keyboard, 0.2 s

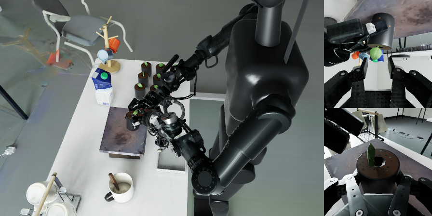R -132 930 773, -65 31 -69, -73 -1 68, 63. L -101 853 754, -51 54 67, -79 3 -62, 43. Camera 1057, 0 73 68, 100 0 0

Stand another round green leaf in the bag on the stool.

R> x11 L> d13 r19 s17
